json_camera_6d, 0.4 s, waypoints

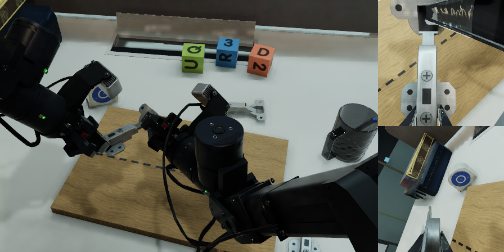R -59 -7 664, -58 -48 66, 51 42 75, 11. L -139 26 635, 53 40 75, 58 48 -66, 16. Camera 613, 0 -69 -73
{"right": {"position": [-0.059, -0.007, 0.664], "rotation": [0.638, -0.770, -0.004, 0.509, 0.418, 0.752], "gripper": 0.011}, "left": {"position": [-0.139, 0.026, 0.635], "rotation": [0.622, -0.783, -0.024, 0.577, 0.479, -0.662], "gripper": 0.016}}

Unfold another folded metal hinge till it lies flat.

{"right": {"position": [-0.058, 0.003, 0.673], "rotation": [0.807, -0.410, 0.425, 0.065, 0.776, 0.627], "gripper": 0.000}, "left": {"position": [-0.139, 0.026, 0.635], "rotation": [0.627, -0.779, -0.025, 0.576, 0.484, -0.659], "gripper": 0.000}}
